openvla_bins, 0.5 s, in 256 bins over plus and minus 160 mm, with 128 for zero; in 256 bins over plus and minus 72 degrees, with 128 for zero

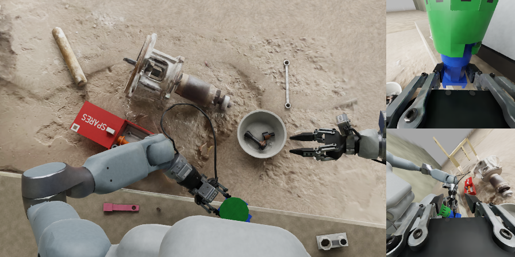R 263 42 1162, -97 2 23, 18 -58 79, 56. L 114 249 1334, 73 62 27, -61 78 -13, 44. Camera 1551, 0 -21 -98

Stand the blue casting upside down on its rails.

128 128 128 128 128 128 139 124 138 130 125 129 128 0
